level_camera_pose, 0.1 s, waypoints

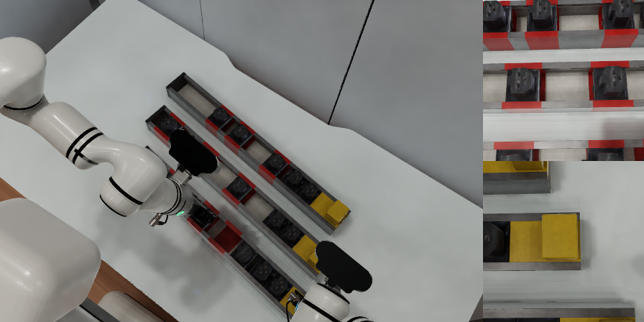R 131 923 91, 9 99 10, 73 0 -68, 32. L -83 888 293, 21 95 22, 73 0 -69, 51. Camera 990, 0 91 41, 100 0 0
R533731273509599510573500432032 L479722323521595522573500431051

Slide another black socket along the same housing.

R533731273509599510573500432019
